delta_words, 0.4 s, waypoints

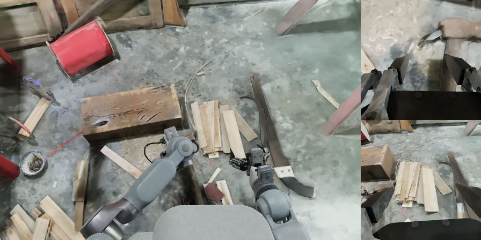R 247 1194 375, -15 57 81, 98 0 18, 101. L -28 1371 398, -13 96 24, 92 3 39, 59. Camera 1441, 1 93 37, 100 -1 0

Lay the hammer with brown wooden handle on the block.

L right 52 down 1 away 13 tipnear 1 cw 6 tipleft 1 open 1
